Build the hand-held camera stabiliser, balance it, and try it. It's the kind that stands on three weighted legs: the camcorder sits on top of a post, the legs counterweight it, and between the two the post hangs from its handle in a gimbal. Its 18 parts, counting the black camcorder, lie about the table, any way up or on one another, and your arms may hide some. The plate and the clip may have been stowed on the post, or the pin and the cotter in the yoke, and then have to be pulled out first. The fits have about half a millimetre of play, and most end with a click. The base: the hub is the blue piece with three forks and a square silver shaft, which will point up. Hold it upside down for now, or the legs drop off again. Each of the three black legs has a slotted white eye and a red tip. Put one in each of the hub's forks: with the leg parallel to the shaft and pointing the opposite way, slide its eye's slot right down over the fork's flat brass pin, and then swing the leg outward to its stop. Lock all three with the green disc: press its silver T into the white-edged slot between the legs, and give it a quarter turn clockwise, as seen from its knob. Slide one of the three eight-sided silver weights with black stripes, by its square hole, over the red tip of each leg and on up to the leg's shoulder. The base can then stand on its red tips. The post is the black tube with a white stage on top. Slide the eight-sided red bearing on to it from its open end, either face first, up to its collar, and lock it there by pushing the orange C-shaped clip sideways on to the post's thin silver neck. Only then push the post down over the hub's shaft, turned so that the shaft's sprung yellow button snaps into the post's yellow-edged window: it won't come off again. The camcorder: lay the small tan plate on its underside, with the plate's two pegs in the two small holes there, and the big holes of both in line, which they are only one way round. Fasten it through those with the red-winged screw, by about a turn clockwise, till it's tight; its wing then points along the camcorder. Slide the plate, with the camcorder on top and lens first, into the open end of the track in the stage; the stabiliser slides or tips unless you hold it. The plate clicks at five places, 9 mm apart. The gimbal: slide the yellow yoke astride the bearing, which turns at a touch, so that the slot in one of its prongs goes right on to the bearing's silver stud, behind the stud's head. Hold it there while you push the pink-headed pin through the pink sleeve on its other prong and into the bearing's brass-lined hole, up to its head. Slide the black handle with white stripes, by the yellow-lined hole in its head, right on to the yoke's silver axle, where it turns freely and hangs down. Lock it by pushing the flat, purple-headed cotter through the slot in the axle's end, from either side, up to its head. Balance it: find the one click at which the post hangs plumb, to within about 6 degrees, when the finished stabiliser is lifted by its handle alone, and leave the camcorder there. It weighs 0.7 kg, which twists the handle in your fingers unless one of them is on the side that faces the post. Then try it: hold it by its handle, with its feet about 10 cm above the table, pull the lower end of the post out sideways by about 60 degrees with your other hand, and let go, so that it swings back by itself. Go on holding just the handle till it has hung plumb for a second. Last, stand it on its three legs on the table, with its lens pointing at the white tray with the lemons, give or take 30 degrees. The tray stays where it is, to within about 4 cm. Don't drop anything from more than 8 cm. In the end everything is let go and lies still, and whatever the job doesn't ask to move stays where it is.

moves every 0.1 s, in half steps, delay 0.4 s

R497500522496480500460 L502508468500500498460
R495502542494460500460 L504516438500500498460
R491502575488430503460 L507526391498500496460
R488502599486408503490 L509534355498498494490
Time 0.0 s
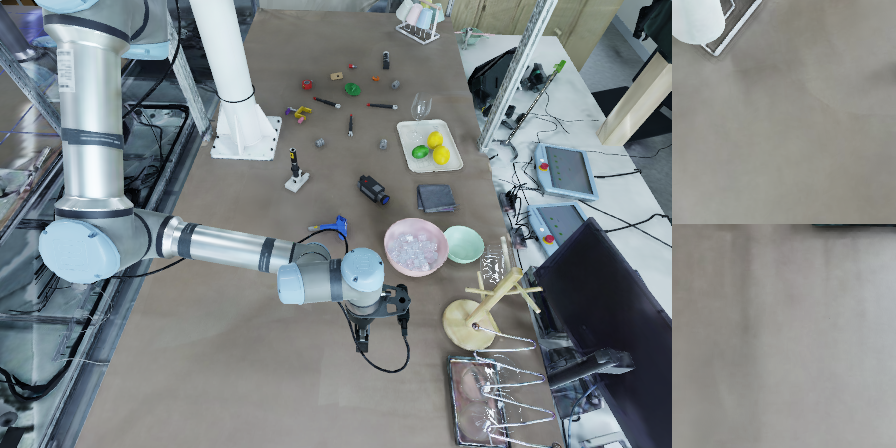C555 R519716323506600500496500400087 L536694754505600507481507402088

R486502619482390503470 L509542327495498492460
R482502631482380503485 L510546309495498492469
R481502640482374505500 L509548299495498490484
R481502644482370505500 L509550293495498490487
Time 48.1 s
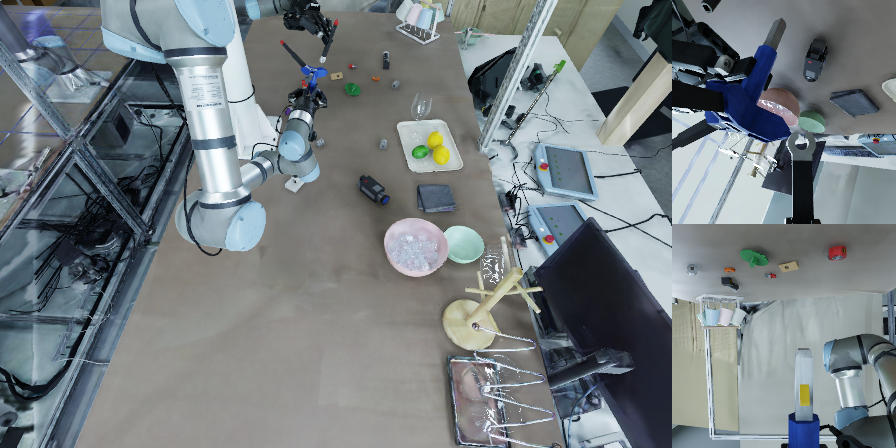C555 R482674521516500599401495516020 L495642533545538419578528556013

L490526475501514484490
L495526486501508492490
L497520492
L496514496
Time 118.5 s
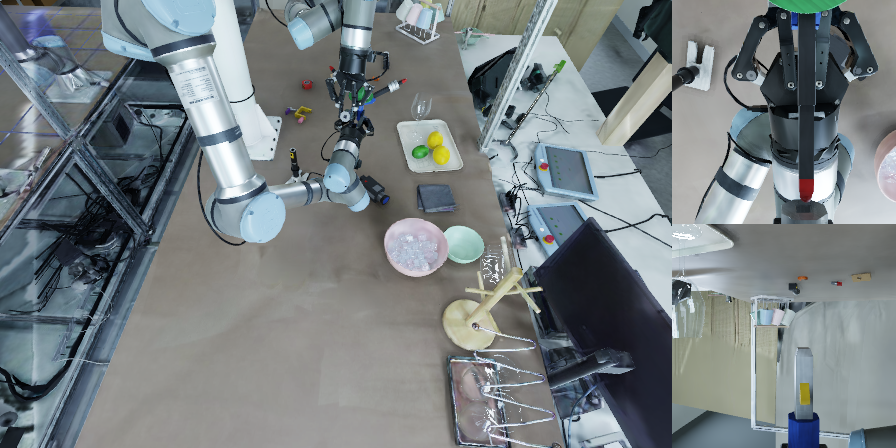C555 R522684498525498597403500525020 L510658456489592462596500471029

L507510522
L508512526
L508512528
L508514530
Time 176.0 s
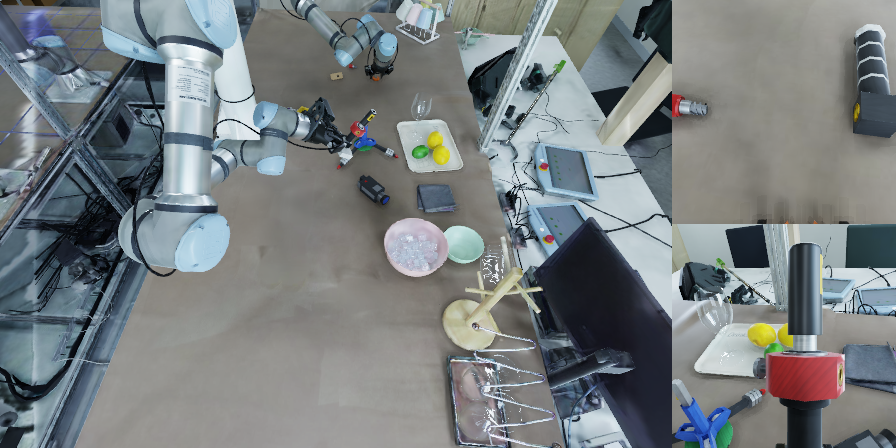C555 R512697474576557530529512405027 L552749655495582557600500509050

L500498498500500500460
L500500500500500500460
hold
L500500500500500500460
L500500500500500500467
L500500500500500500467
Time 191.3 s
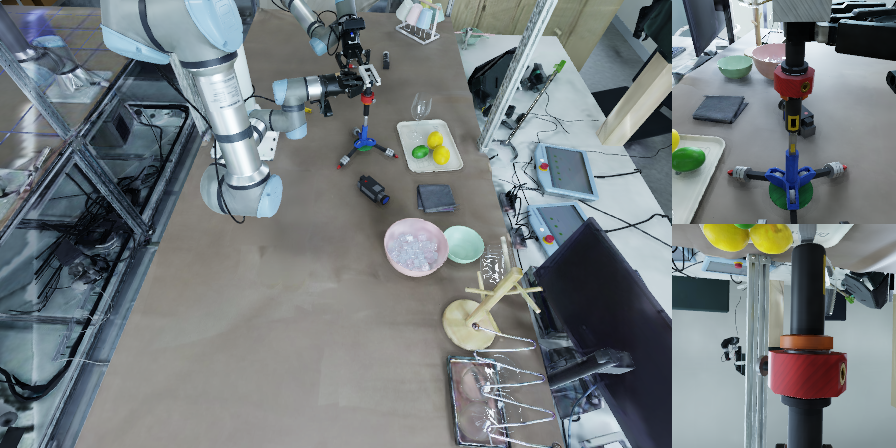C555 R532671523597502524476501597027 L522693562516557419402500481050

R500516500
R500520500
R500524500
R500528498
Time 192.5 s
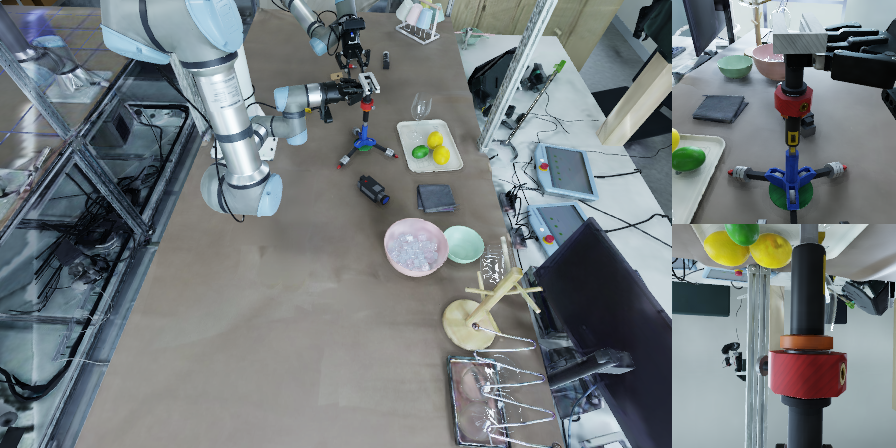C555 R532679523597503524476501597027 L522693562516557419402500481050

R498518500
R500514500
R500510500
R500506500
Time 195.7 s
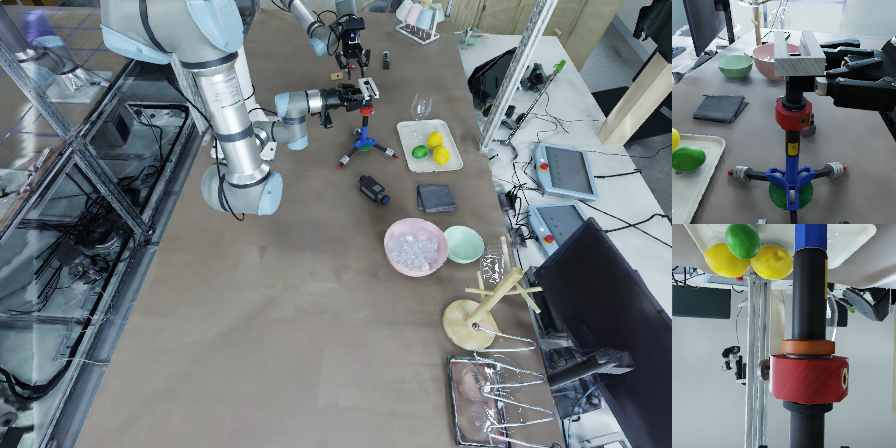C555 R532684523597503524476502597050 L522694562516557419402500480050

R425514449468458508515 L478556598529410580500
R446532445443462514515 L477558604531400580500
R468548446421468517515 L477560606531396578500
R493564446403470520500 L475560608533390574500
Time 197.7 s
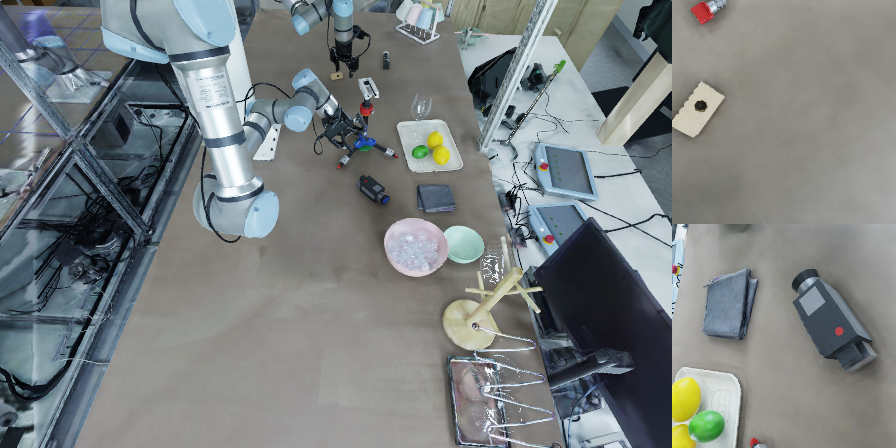C555 R524721490558580484420554475065 L511727622502599517587506451074

R505552448401476520500 L478544590555408480500
R504536464429482515500 L482532563541434485500
R503522478452488509500 L489520541527458490500
R501510490474494506500 L493512520516478495500
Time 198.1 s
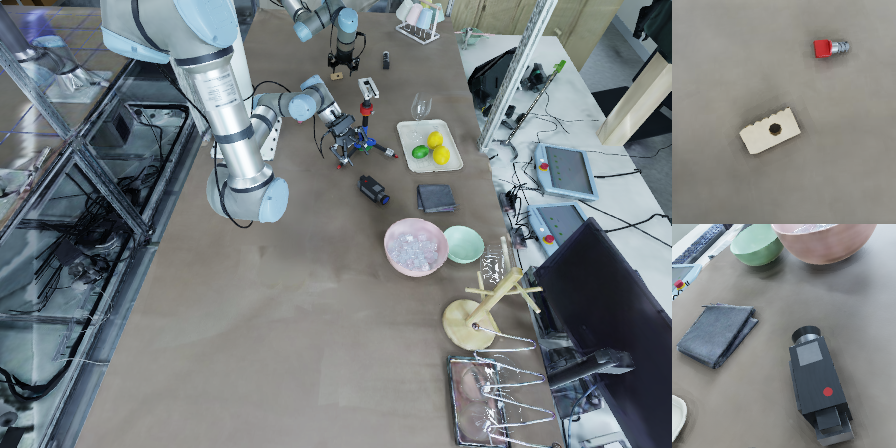C555 R524730481555569452421525444065 L508734636491592539600509501074

R502504496486496503500 L497506508508490497500
R500500500494498502500 L496504502
hold
hold
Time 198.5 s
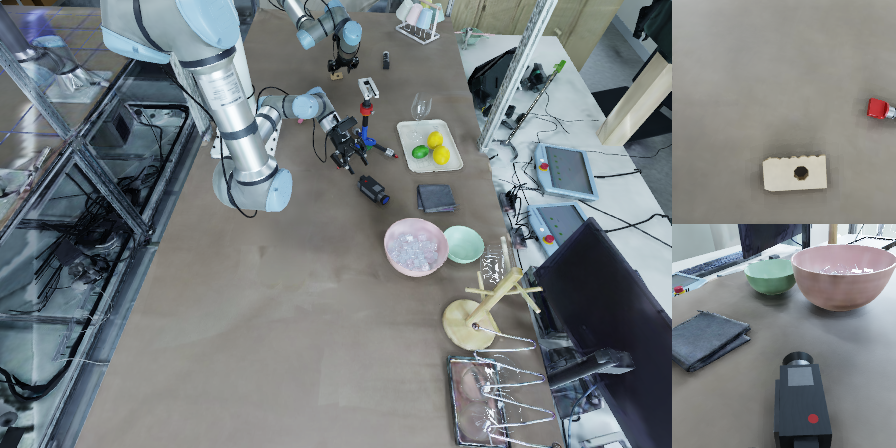C555 R525734477555556438424503435065 L507737644484585551596501528074

hold
hold
hold
hold
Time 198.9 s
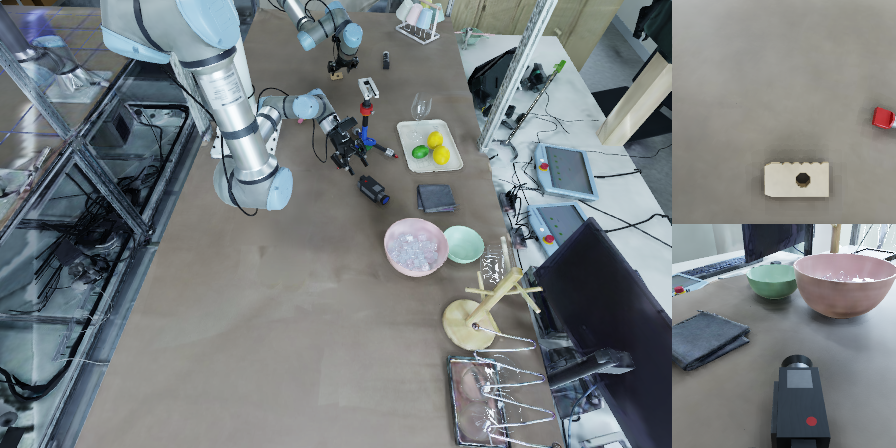C555 R525734477555555437425500434065 L506738644484584552595500530074

R519518481 L494518526
R535536460 L485536553
R547548447 L480550569500498502500
R552552439 L477560576
R550550441 L478562568
R547546445 L482562557
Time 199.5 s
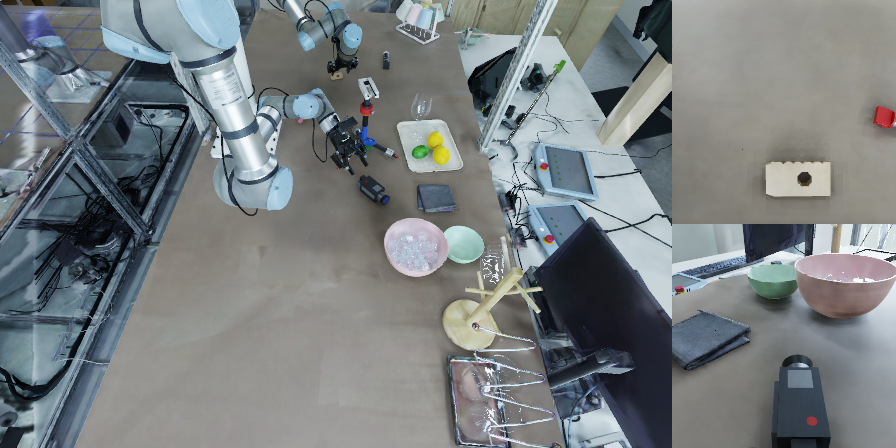C555 R526735476555555437425500434065 L506739645484584552595500530074

R533534458 L487546541
R522522473 L492532527
R513512483 L495518514
R507506490 L497510508
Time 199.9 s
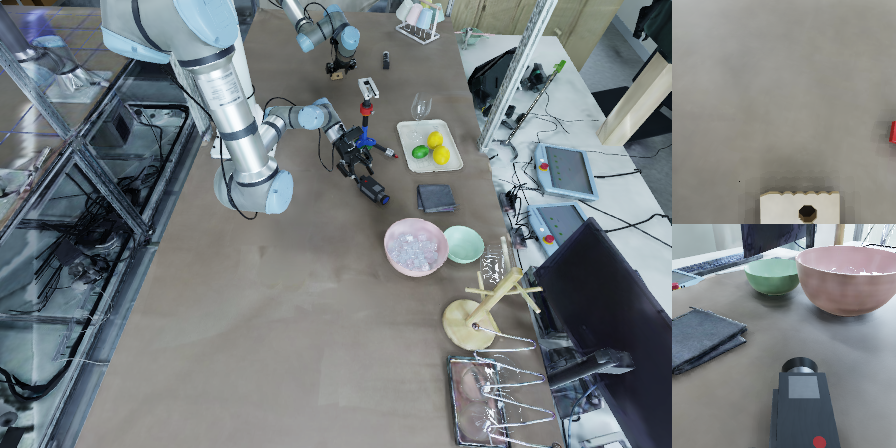C555 R531741469555555437425500434065 L503746653483584552595500530074

R506504494 L498504506
R504502496 L498502504
R502502496
hold
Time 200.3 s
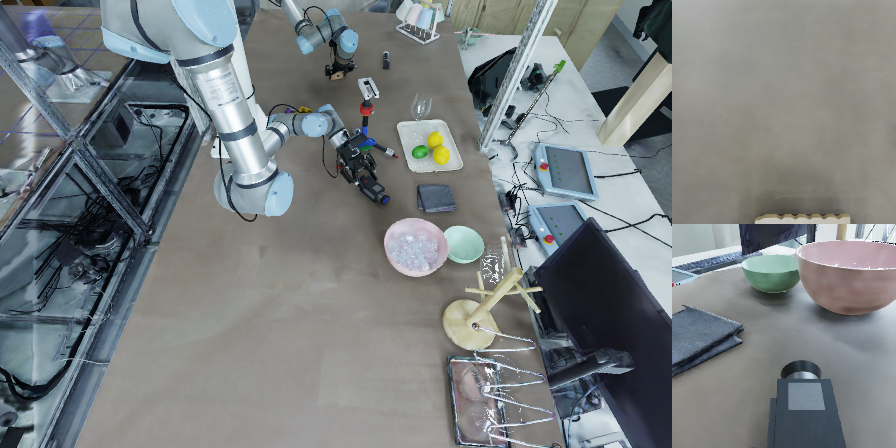C555 R534744466555555437425500434065 L502750656483584552595500530074

hold
hold
hold
hold
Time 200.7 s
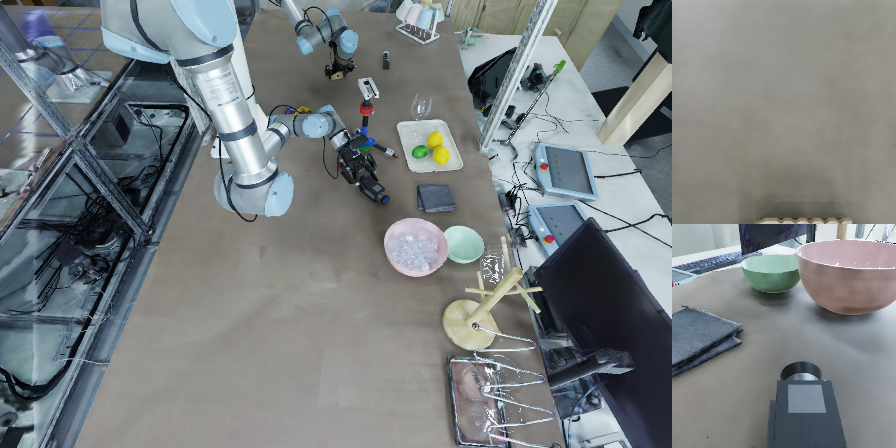C555 R534744466555555437425500434065 L502750657483584552595501531074

R500500502500500500460 L500500500500500500460
R500500502500500500460 L500500500500500500460
R500500502500500500460 L500500500500500500460
hold
R500500502500500500460 L500500500500500500460
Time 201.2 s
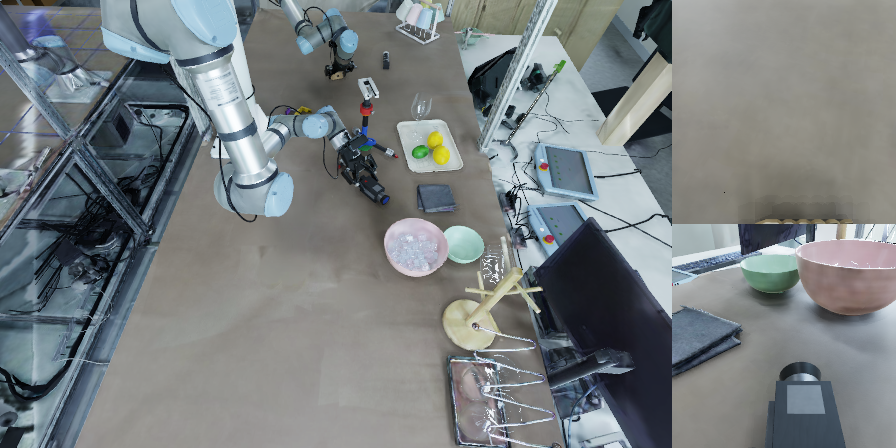C555 R534744466555555437425500434065 L502750657483584552595501531074

R500500502500500500460 L500500500500500500460
R500500500500500500460 L500500500500500500460
R500500500500500500460 L500500500500500500460
hold
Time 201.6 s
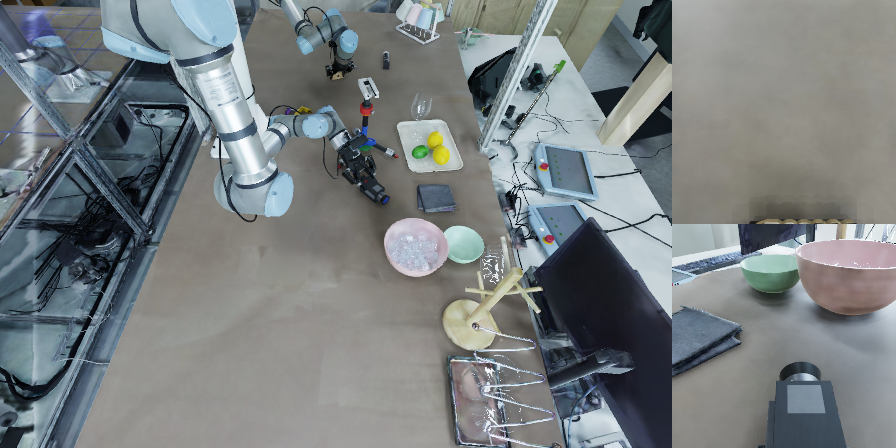C555 R534744466555555437425500434051 L502750657483584552595501531060

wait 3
R500474500 L500476498
R500450500 L500450498
R500412502508500495490 L503414486498506500490
R502382504515502491490 L508384475498510500490
R505354514543506481490 L515360453494522502490
R508334524566510472490 L520346433494530504490
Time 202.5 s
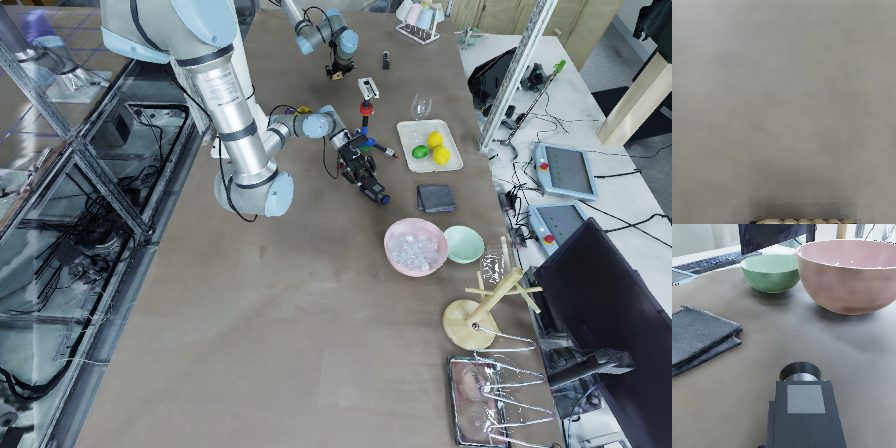C555 R534743466555555437425500434051 L502749657483584552595501531060

R510322533590514464490 L526336412492538507490
R513316543606516459490 L530332398491544509490
R513316547616516458490 L531330388491550511490
R513318549622516460490 L532328382489552511490
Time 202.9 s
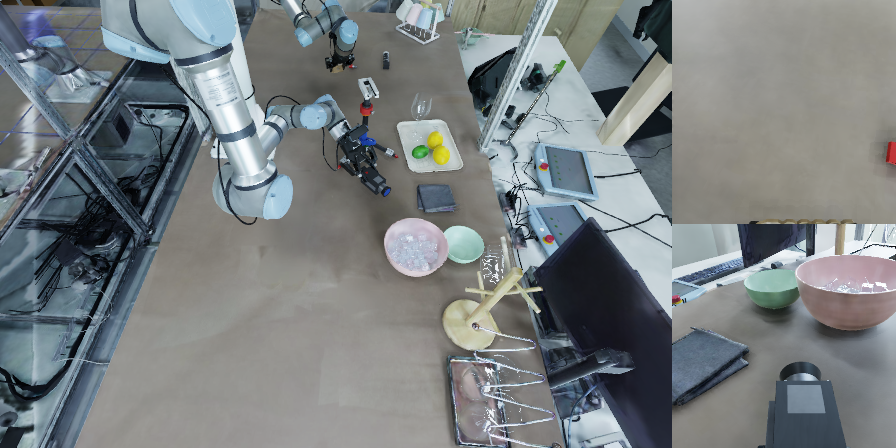C555 R535729467557559442424510436051 L503735653485584552597502526060

R511322551626514462490 L534330378489554511490
R511326553628512464490 L534330376489556511490
R511332553630510468490 L536332371489558511490
R511336553630506472490 L536334369489558511490
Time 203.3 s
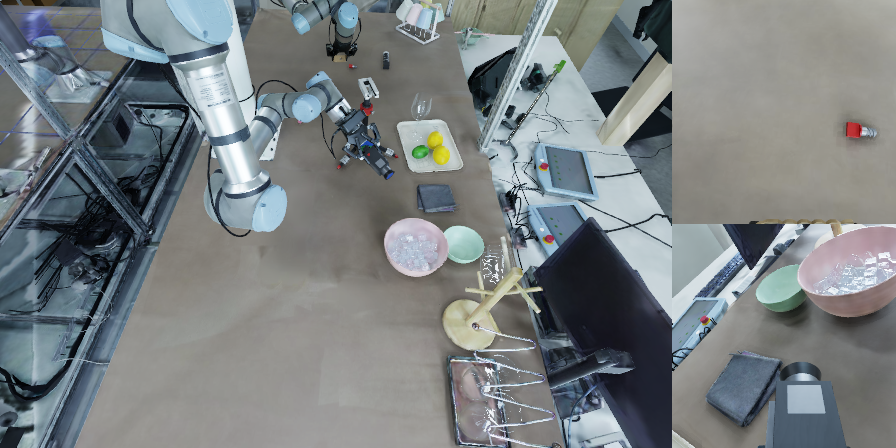C555 R536708472565569467425548455051 L506715640491586551600506507060

R509344554631502476490 L537336365489560511490
R509348554631498478490 L537338363489560511490
R509356554631492482490 L539342359487562511490
R509364554631488482490 L539344357487562511490
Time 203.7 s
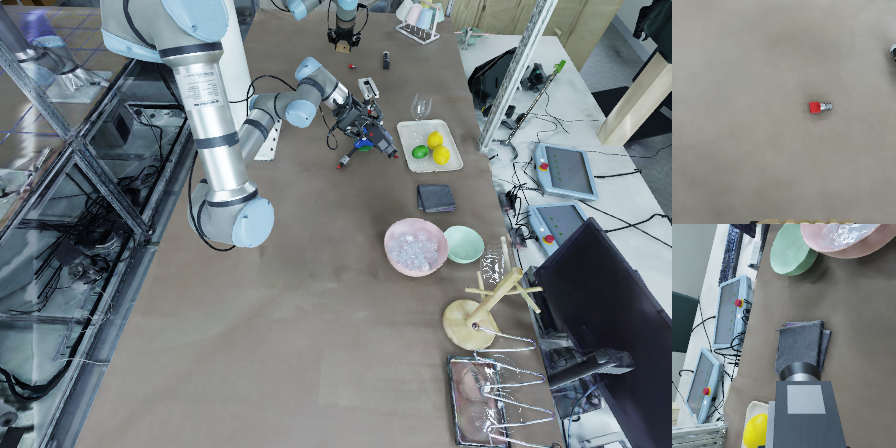C555 R538688479574567500433574492051 L511695625498588548598511483060

R509376552631480486490 L541348355487564513490
R507382550631474486490 L541350351487566513490
R505392548629466488490 L540354347487566513490
R505400546627460488490 L542358343487568513490
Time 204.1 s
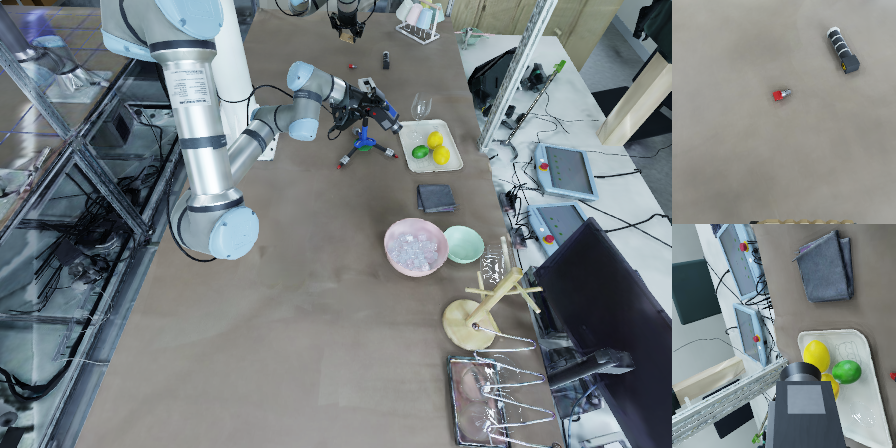C555 R540671486579550534440573533051 L515676608505590543590514459060

R505410546624452490490 L542364339487570513490
R505418546622446490490 L543370335487572513490
R503430544616440489490 L545376329485574515490
R503440544611434487490 L545382325485576515490
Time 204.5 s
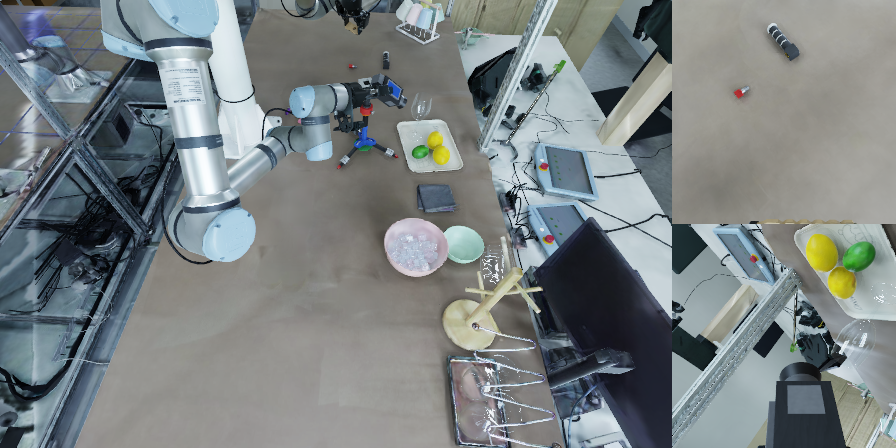C555 R541657493576518562438550561051 L520659590511593535574516435060

R500456536595436486490 L546390319485578515490
R500470530583440487490 L546396317485580515490
R499480520557456488490 L548406311483582515490
R499488510536470492490 L550414308483584515490
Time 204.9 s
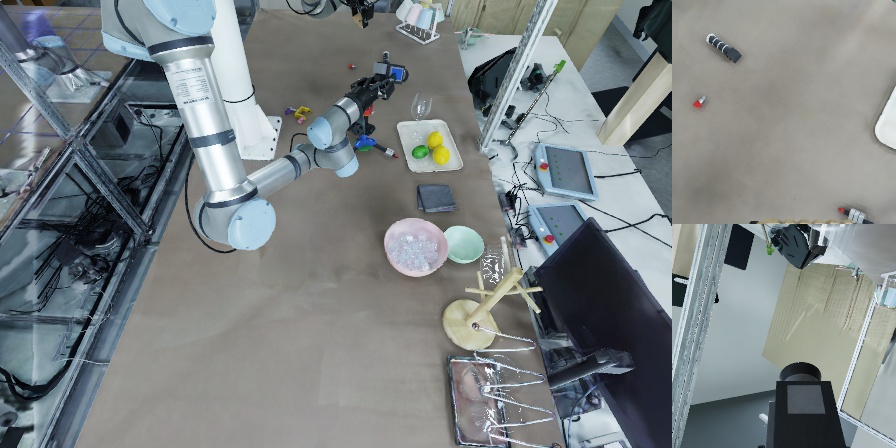C555 R542648499560479577425520563051 L525644570514596526551515415060

R498492504520484495490 L550424304483584517490
R498496500510492497490 L551434300483586517490
R498496500506496500490 L551448300483586517490
L551460300483586515490
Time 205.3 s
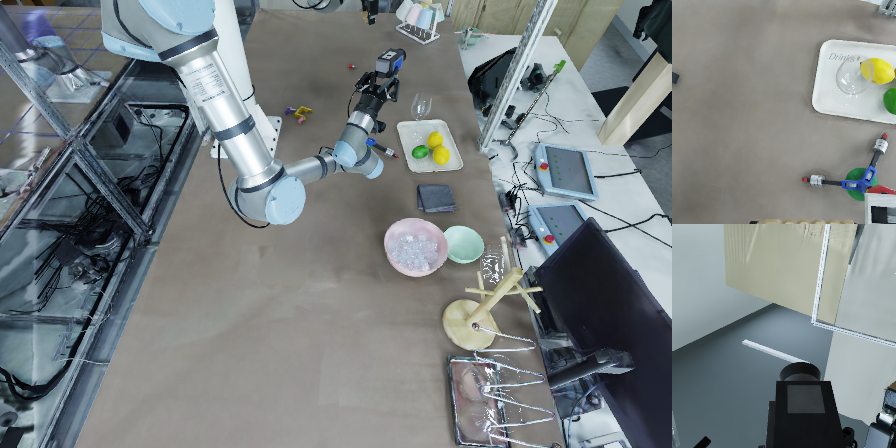C555 R542645503540452578413506549051 L531632548514598514519512402060

L546478319483578515490
L542492337485572513490
L529498384489550509490
L519500425492534505490
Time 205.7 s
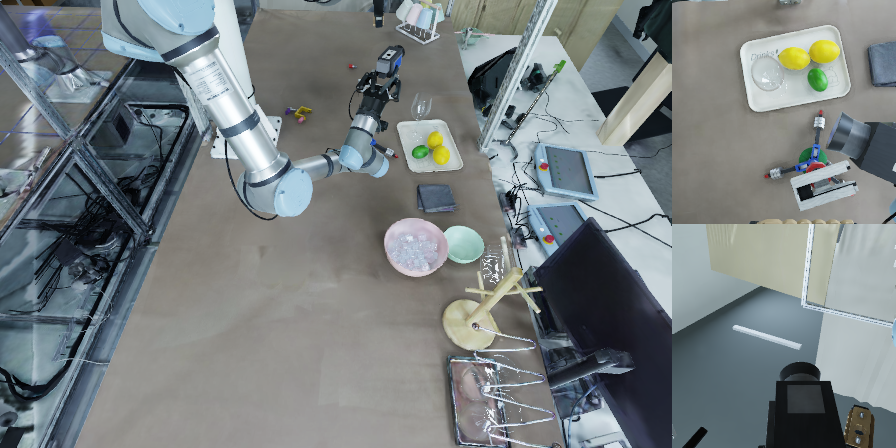C555 R542645503537448577412505546051 L536626527511599504487506401060

L509498459496518502490
L505498480498510502490
L501498490
L500498494
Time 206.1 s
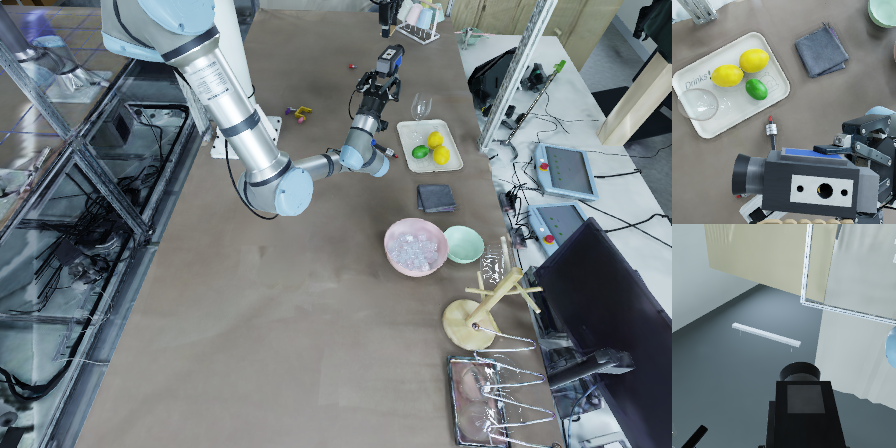C555 R542644503537448577411505546051 L541624507505600496459498409060

L500496496
hold
hold
hold
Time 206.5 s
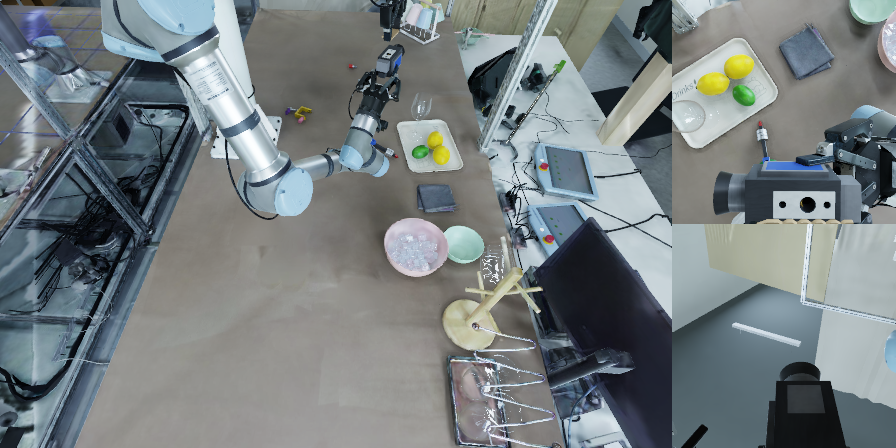C555 R542644503537448577411505546051 L542625504503600495453497412060

hold
hold
hold
L500514502
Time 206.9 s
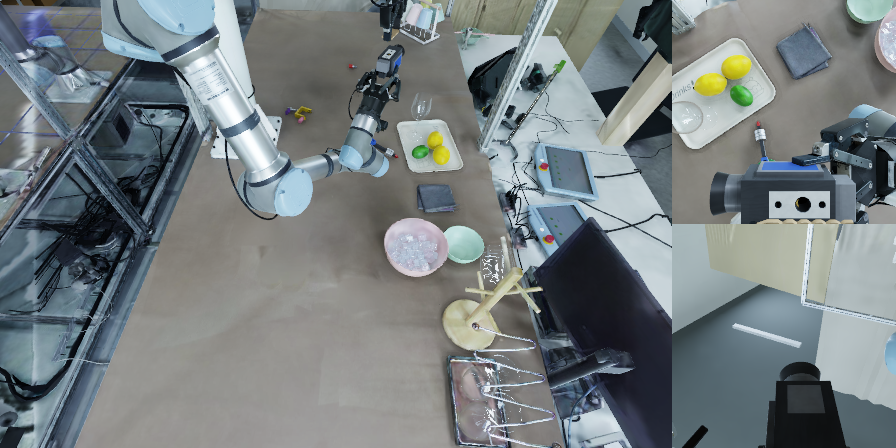C555 R542644503537448577411505546051 L542624503503600494453497412060

L500526500
L500538500500500502490
L500550500
L500556498502500504490
L500556498
L500546498
L500536500
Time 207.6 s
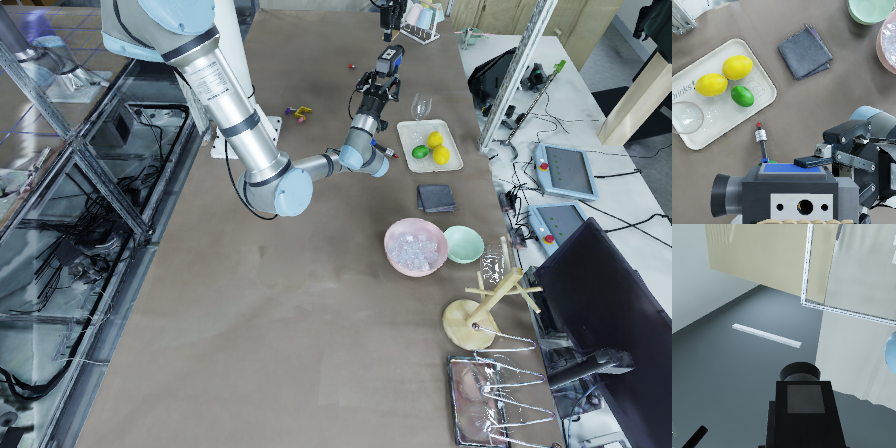C555 R542644503537448577411505546051 L542626504503600494453496412060

L498524500
L498516500
L498512500
L498510500
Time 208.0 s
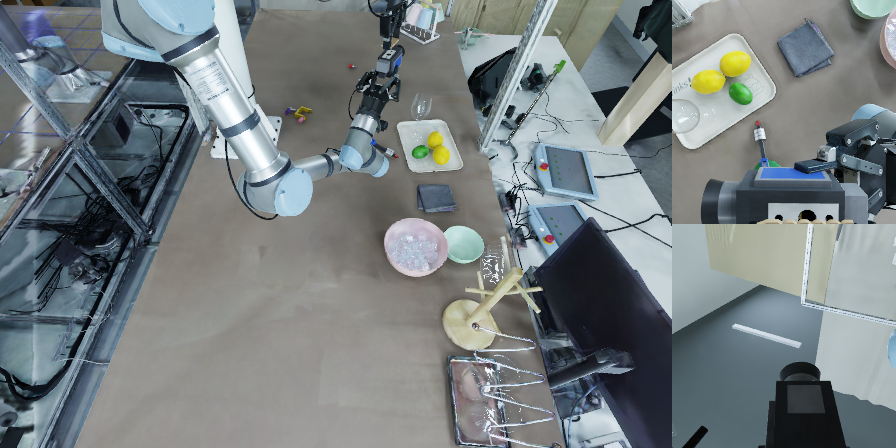C555 R542644503537448577411505546051 L542631503502600495453497412060

L500508500
L500506500
hold
hold
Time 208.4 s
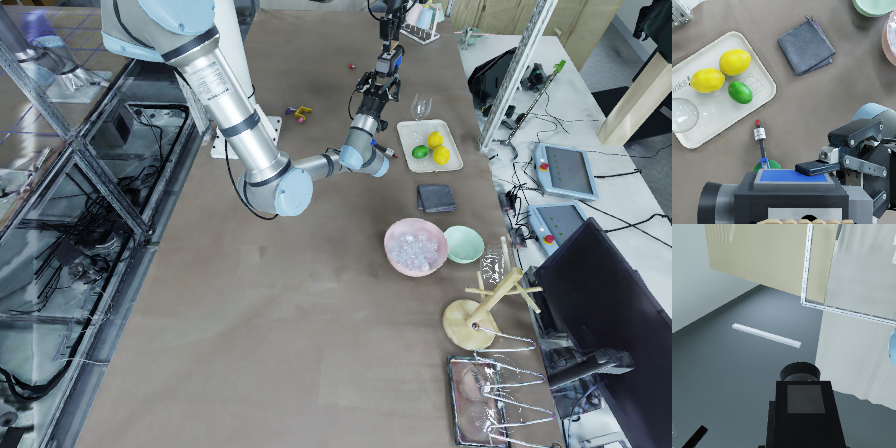C555 R542644503537448577411505546051 L542633503502600495453497412060

hold
hold
hold
hold
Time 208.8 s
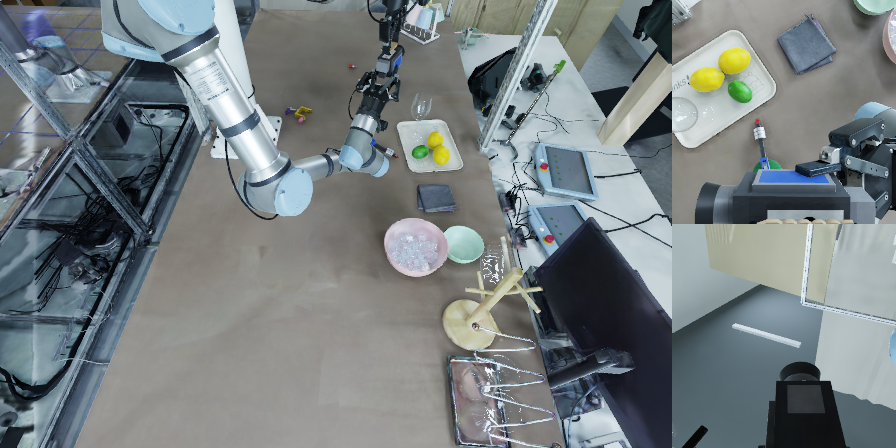C555 R542644503537448577411505546051 L542634503502600495453497412060

L500500500500500502490
L500502500
L500504500
hold
L500504500
L500504500
L500506500
L500508500
